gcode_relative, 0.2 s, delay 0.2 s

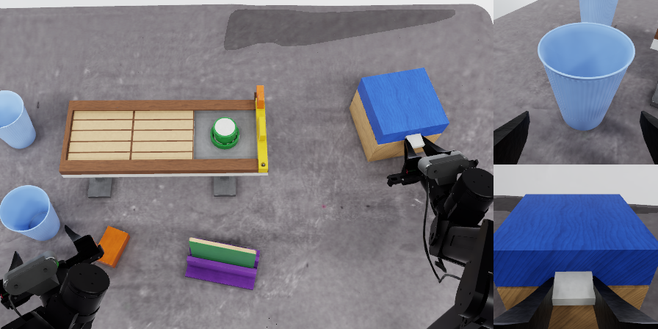R 421 -402 90, 96 14 -25, 15 -99 0, 30. L 251 294 79, 82 44 -38, 47 -88 0, 87. Camera -13 -14 928, 43 -6 -90, -6 -100 4

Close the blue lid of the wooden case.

T1 G91 G1 X-0.3 Y0.1 Z0.3 A0.0 B0.0 C0.0 S27.4
T2 G91 G1 X0.0 Y0.0 Z0.0 A0.0 B0.0 C0.0 S87.8
